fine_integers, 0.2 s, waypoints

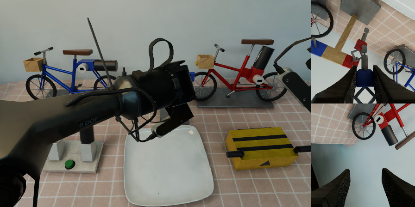R 371 -351 260, 75 -32 -58, 64 60 48, 49. L 415 14 182, 73 9 -68, -39 86 -31, 24. Camera 15 16 541, 70 1 -72, 0 -100 -2
37075,-35057,25966,10917,19057,1274,4929,41499,1423,18248,-6408,22338,-1641,2351

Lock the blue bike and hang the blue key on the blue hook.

37123,-35011,26028,10937,19063,1310,5048,40539,-2264,16899,-3659,22456,-661,0
